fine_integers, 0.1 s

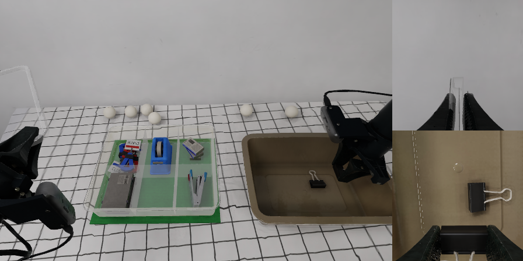R 315 -283 98, 1 21 -98, 100 -6 -1, 32. L 267 283 269, 100 -6 0, 0 0 -100, 6. Camera 13 18 546, 69 2 -73, 0 -100 -3
31524,-28341,9752,-21768,-20466,-2203,3199,26671,28292,26943,-11798,12546,-12521,587

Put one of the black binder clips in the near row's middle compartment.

31675,-28607,10191,-21941,-20380,-2266,2547,26659,28273,26969,-11786,12542,-12532,0
